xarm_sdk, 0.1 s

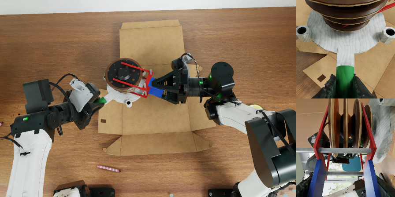R 310 11 204, 0 100 -1, -5 0 -100, 54. L 277 188 170, 48 -61 -62, -77 -64 3, 20. Camera 17 12 867, 36 3 -93, 0 -100 -3
right.set_servo_cartesian([310.4, 10.7, 204.5, -90.3, 2.6, -0.3])
right.set_gripper_position(488)
left.set_servo_cartesian([277.4, 187.7, 169.8, 177.3, -51.3, -48.4])
left.set_gripper_position(180)

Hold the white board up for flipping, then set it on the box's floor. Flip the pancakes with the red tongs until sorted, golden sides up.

right.set_gripper_position(462)
left.set_servo_cartesian([281.8, 215.3, 170.2, 177.3, -51.3, -42.7])
left.set_gripper_position(0)
